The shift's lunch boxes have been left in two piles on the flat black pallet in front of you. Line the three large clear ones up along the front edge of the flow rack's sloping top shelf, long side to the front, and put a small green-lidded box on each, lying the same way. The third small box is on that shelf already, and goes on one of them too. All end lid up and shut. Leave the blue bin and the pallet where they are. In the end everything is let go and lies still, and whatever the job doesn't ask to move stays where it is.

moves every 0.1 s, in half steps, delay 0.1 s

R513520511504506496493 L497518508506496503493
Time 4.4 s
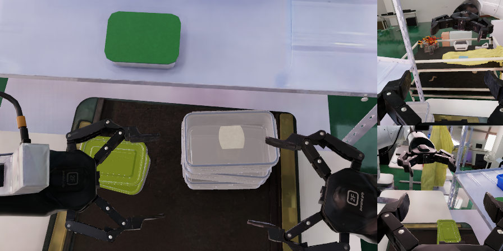C567 R517627286404508526525486596094e615631210 L497631288599509510509510401095e389633230

R524540520507510489493 L492538519511492507493
R541568534510516481482 L485566529515488513482
R550582544512520475485 L481582536519486514486
R554592545511518471478 L481588538520486516478
R556588545513516469485 L483588538520488518485e496510474
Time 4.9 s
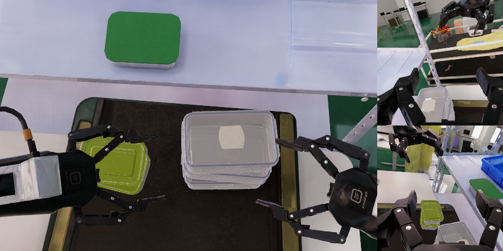C567 R525642293410519538533473591074e617631204 L494644295596516521516527405074e388635225

R556586545511514467479 L483584536520490520479e498510478
R554586543509512465485 L481586536518490520485
R552584542509508463479 L483580536518490520480
R550582540509506463485 L485580533516492521486
R550578542507504463480 L485576531516494521481
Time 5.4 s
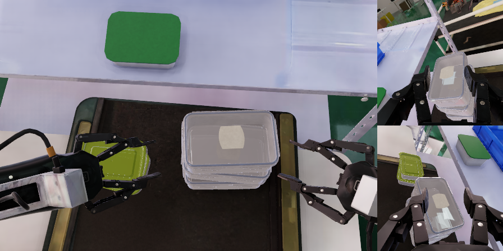C567 R541666306425543551529453583040e618629204 L489667306589530535517549415041e389639220

R548578540505502461486 L485574531516494521486
R544572540505500461481 L489572529514496521481
R541570536505498463487 L489570529514496521487
R541566536503496464484 L489564529514496521485
R539566535501496462490 L490562527512498521490
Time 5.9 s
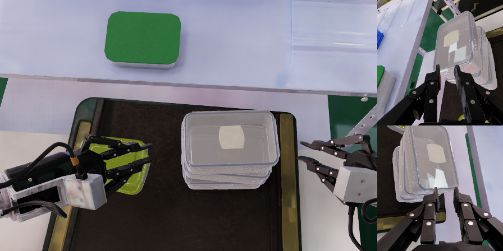C567 R552684315442562552513444582016e617628210 L485684314581540543510562423016e391642220

R533556531501496466486 L492554523510500517486
R526550524499494470491 L494544523509500515491
R513526513501496484500 L497524514505500508500
R502506504 L502506504
hold
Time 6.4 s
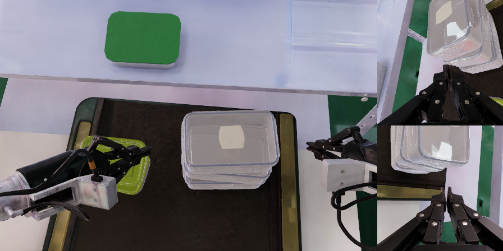C567 R558695321456574551497442581000e614627218 L483695319575547547502568427000e393645221

hold
hold
R501520510500502498500 L503520510500498502500
R498540520 L504540520500496504500
R486562527498502496500 L509564529499494506500
R485572533498504496500 L516574539499492508500
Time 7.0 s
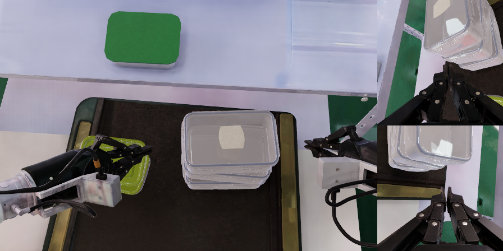C567 R559702325459575552497442581000e611630220 L483703323572549548502568427000e397647222

R468554525500504496500 L543554530501494508500
R459534514 L570530520501494506500
R450512506 L575506509
R456504500 L569494504
R460502498 L549492506
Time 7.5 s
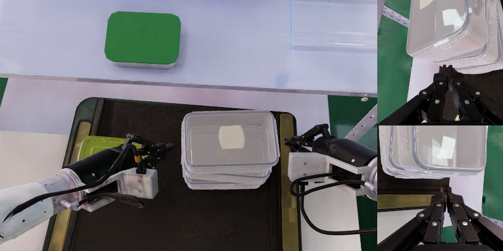C567 R550709329461576553498442582000e605635225 L496712327567553551502568426000e404653226

R464502497 L540494502502504498500
R472500497 L528494501
R474498496500498502500 L522492500
R473474492501494508500 L519470492501506494500
R473452488499492510500 L519450486501510490500
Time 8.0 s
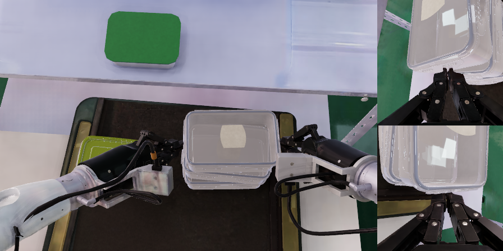C567 R547710328462576552497442582000e605635225 L500710328569552550501569427000e407653228

R473436490499492514500 L515438487499510488500
R469434493501492514500 L513440489499508490500
R471460493501496510500 L513462491499506492500
R472480497501496506500 L513480493502504496500
R471490495501496506500 L513490491
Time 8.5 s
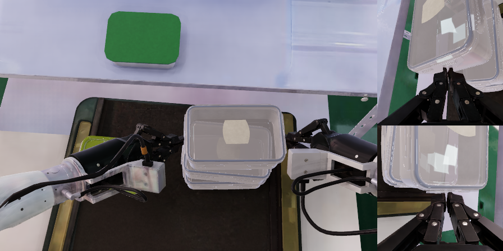C567 R547700327457574551498442582000e607631225 L500701327574549547502569427000e404650230

R472490497501496506500 L515492493
R472490497501496506500 L515492493
R472490497501496506500 L515492493
R472490497 L515492493
R472490497 L515492493
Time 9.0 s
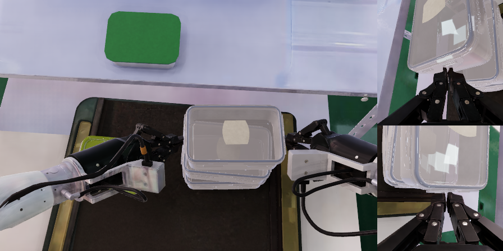C567 R547700327457574551498442582000e608631225 L500701327573549547502568427000e404650230

R474490496 L515492493
R474488496 L515492493
R472488499 L515492493
R472490499 L515492493
R472490499 L515492493
R490468497503498506500 L534472493501506494500
R508448495505498510500 L550450496505510491500
R532420495509498511500 L574422497509516489500
R545406492509502511500 L588406496509518489500
R554400495511504507500 L597396501509518489500
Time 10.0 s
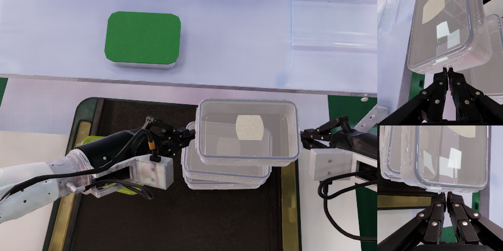C567 R557688326455570555501439579000e613627221 L510690327579543544499572430000e408649236

R554400497512504505500 L595394506511518491500
R548414526510508499500 L587408534512508499500
R541426555507512493500 L580424559510498505500
R526456588505512488500 L562442587511492511500
R511484603501510488500 L545460604507486515500
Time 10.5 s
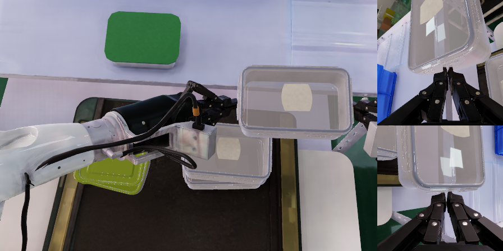C567 R573670334463567564506433574000e616618220 L526674337579542544496575434000e417643249

R500496610499508488500 L536476613506480518500
R502496612501508488500 L538476611506480518500
R498510593501508490500 L534494585505484514500
R494526571499508490500 L532508563505488512500e557466531
R489532537499504494500 L525522530503492508500e531480515
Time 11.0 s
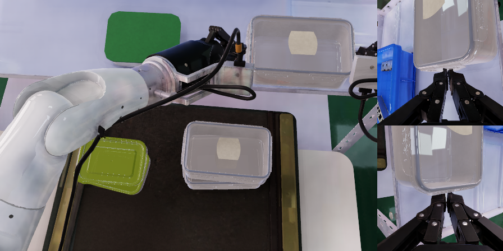C567 R578672359478571567506433574000e604613240 L530674364562553558496576435000e435633263

R482526518 L519516512
R488518505 L512506501
R490510503500498500500 L504506496500500498500
R502498504 L488500497
R516496501 L474500500e466488501
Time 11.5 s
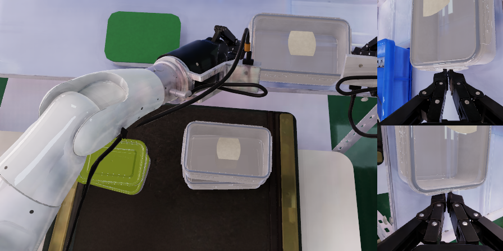C567 R579678362481572567504433574000e600615243 L531678367559554561496577436000e437632265

R514496501 L476502502e472486502
R508496501 L483498508
R498496502 L498494504
R498496502
R498496502
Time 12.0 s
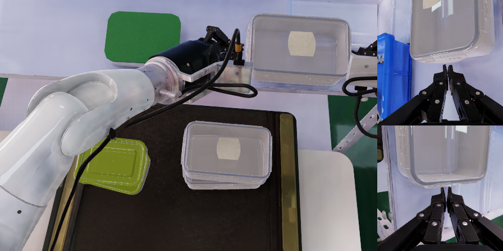C567 R581678362481572567504433574000e601614243 L528678367559553561496577436000e433630265

R498496502
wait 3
R502472496 L495476494
R503448492 L491452491
R499424488502500502500 L477426492
R492418483 L467414493
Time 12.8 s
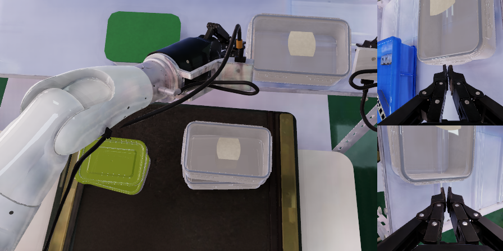C567 R581668361480571567505432573000e602611243 L527671364559554560496576436000e430627265

R457444490502496502500 L430438498504496504500
R424474499506494501500 L398468503505494506500
R403510499506494501500 L374504507503492508500e419490471
R398520503506494499500 L372512509505492506500
R396524505506494499500 L372518509505492506500
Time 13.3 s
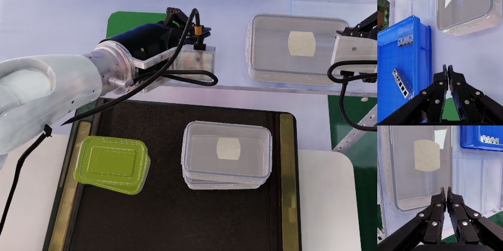C567 R565660361476567570506429570000e601611243 L508662364556553564496579438000e417622262

R394518507508494501500 L372520507502490504500
R394520505508494501500 L372518507502490504500
R394520505506494501500 L372518507503490506500
R394520505506492501500 L372520507503488506500
R394520505508490503500 L374518507503488506500
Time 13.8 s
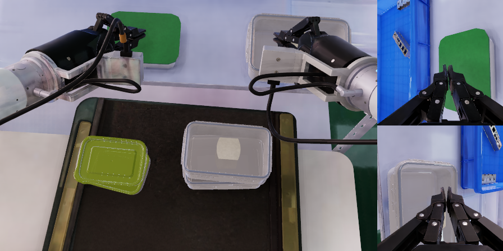C567 R535664363471561573505424565000e592621247 L475665367548553570496581442000e400622251

R394522505509486507500 L374522505503490506500
R394522505507484509500 L372522505502490504500
R417544513505482514500 L391544512502488504500
R435566518505480516500 L411564518500488504500
R477574516499488514500e497520490 L455572512498494504500
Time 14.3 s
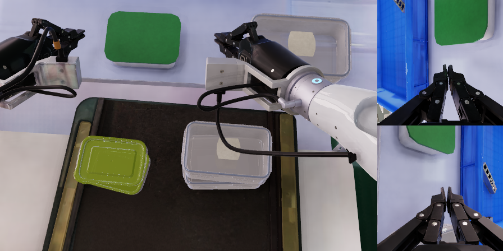C567 R513671366456553572501420560000e584628248 L450671369541552575496583444000e392623243

R491556515497492512500e496506498 L481566514498494502500
R501528510499496508500 L501538506
R496508500 L502518498
R492498499
R496502498
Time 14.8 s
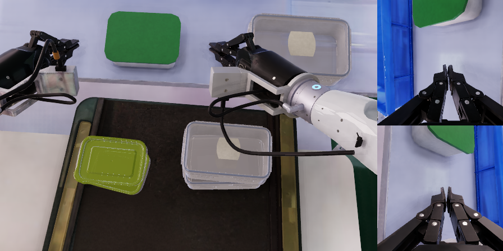C567 R511680369449551569503420560000e583631247 L445681372538553576497583444000e394627242

R496500498
hold
hold
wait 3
R478504502 L522502502
R454506506 L547504504
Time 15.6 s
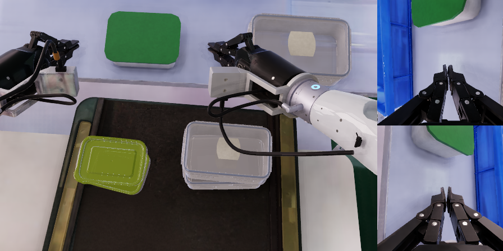C567 R510680369449550570504421561000e581631248 L446681372537553576498582443000e395628243

R438506508 L566504502
R441504509 L571500504
R452500506 L558498503
R464500503 L546498498
R478498504e495484510 L530498497
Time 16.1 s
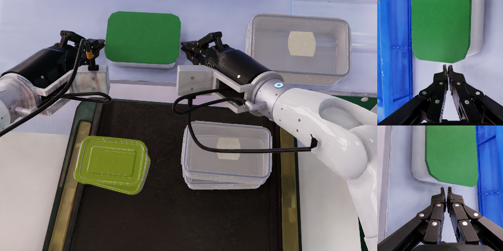C567 R497682370448550569504421561000e574632251 L459682372537553576498583444000e399630246

R480494504e499480512 L524496498
R488472501 L518476498
R492452499 L518452498
R490436499 L514436501
R488438497 L512434501
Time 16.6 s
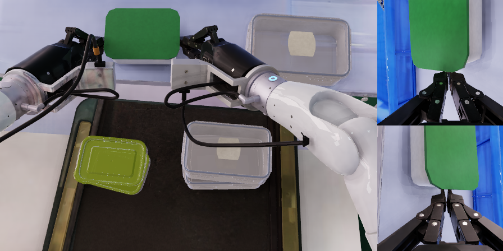C567 R496677371450551569504421561000e575627253 L461678372536554576497582443000e400628247

R488460497 L512456501
R488480499e505484506 L514480501
R488492497e502490504 L514496497
R488490499 L514496497
R488490499 L514496497
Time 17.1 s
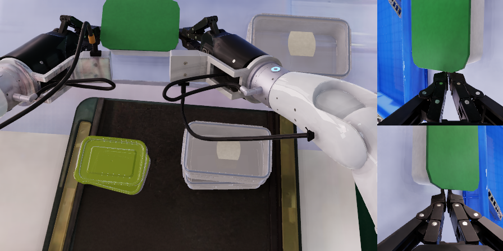C567 R496672371450551569503421561000e576623254 L461671372536554576497582443000e399625249

R488490497 L514496497
R488492497 L512496497
R490492497 L512498497
R490492497 L512498497
R490492497 L512498497
R488494497 L512498497
R488494497 L510498497
R488492497 L510498497
R488494497 L510498497
R488494497 L510498497
R488494497 L510498497
R505474491500504498500 L530480493500506496500
R521456488500506496500 L547460490499510494500
R551438485503508490500 L575440487501514490500
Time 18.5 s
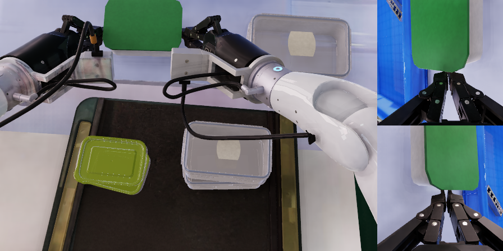C567 R498669370452552570505421562000e578622254 L463670371538554575497582443000e400625250

R573436481501512488500 L599432485501516488500
R593450486503512486500 L619444487501516488500
R601468489501514488500 L628458493501516490500
R606490491499512490500 L634480492499514492500
R604490495499510492500 L632488494499512494500
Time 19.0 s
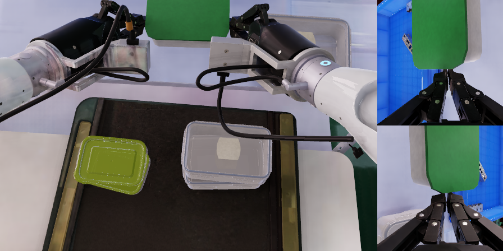C567 R521658367467556575504421561000e589614251 L486659369550551570497582443000e406622256

R606496493498508496500e555480469 L634492492499512494500
R604494495 L632492494499510494500
R606496495 L634490494499512494500
R606496495498502502500 L636488494499512492500
R604496497 L632486494499510492500
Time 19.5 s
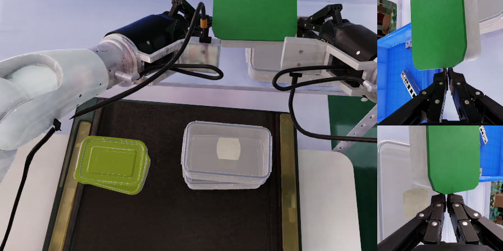C567 R554657365473559576503421562000e603610242 L519659369558549564496581442000e425623265

R604494497 L632488494499510494500
R582508499499504506500 L612502494502508496500
R560524501499504506500 L590516496
R524536498 L552530495500500500500
R502534498 L530530493e516502501
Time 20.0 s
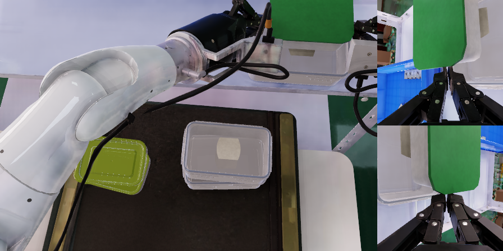C567 R574660366474559576504422562000e609610236 L539662369561548563495581442000e439623269

R494522501 L512518497500500500500e498494502
R496512498 L502504498
R508506497 L486496501
R522504496 L472496502
R520504496 L476498506
